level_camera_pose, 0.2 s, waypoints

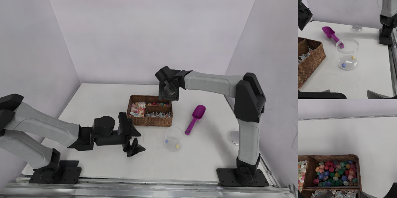R 105 543 613, 0 72 69, 100 4 -5, 55. L -34 579 362, 90 33 27, 29 1 -96, 73. Camera 678, 0 66 75, 100 -1 0
R526636403500572569600504495055 L492645340590533527529501404073

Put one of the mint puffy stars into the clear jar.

R526638410503571570600501495055 L492645340590533528529501404074
